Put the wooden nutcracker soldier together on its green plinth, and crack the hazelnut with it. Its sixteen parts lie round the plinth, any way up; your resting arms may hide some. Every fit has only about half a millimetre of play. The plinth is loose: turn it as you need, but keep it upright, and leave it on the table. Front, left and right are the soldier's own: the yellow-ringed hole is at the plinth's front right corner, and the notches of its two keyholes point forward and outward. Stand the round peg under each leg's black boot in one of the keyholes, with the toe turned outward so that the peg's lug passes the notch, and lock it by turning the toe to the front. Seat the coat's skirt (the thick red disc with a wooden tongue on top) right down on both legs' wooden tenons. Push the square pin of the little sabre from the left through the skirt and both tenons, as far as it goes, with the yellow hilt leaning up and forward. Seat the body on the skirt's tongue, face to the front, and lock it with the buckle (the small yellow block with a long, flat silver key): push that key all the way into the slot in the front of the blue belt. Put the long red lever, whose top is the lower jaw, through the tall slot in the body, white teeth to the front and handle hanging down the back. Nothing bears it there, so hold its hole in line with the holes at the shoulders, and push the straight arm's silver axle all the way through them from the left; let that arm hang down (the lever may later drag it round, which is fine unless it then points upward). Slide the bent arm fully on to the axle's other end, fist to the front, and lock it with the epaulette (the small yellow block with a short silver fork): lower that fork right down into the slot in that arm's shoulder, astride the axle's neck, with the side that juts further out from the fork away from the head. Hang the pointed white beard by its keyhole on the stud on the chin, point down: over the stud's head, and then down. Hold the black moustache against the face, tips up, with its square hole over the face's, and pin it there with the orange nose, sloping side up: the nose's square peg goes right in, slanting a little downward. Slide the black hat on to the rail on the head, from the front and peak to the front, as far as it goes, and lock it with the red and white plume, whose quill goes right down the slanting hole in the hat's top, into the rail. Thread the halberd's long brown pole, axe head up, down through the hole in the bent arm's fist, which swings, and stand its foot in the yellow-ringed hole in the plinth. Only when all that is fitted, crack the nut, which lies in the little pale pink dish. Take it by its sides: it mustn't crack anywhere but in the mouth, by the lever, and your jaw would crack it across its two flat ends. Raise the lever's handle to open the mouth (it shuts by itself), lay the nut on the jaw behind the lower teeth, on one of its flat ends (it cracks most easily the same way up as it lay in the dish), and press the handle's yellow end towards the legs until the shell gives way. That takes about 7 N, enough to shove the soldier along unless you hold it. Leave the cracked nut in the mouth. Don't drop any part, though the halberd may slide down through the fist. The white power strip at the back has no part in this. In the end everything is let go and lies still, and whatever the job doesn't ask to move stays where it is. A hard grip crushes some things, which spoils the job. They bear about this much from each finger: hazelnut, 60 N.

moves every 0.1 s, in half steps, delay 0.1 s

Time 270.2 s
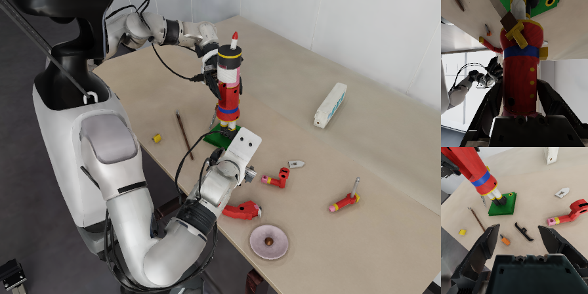C544 R509642389518553583585533460069e477620314 L506620425536552422590501543052e449587442

L498500497
hold
hold
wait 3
L501500497500502500515
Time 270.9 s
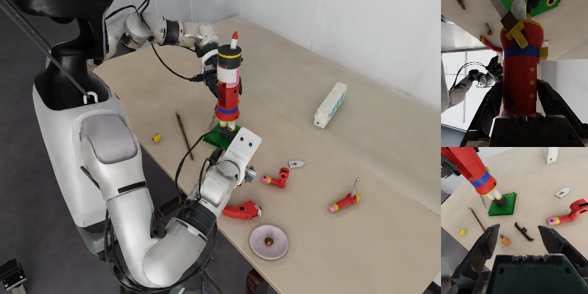C544 R509642389518553583585533460069e477620314 L506620424535551422591502542052e449587442

L502500499500502500515
L504498502501498497510
L509490508503496494500
L507490505
